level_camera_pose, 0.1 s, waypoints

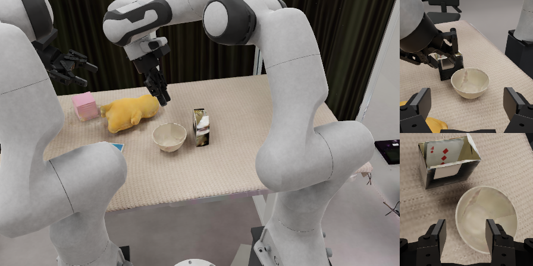R -116 718 977, 41 84 -36, -17 -32 -93, 40. L -341 616 957, 91 38 -16, -18 0 -98, 70. Camera 870, 0 66 75, 100 0 0
R471680494541584464483468407040 L415654489591538484482500402070

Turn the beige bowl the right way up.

R471679494542584464482469407040 L415654489591538483482500402070
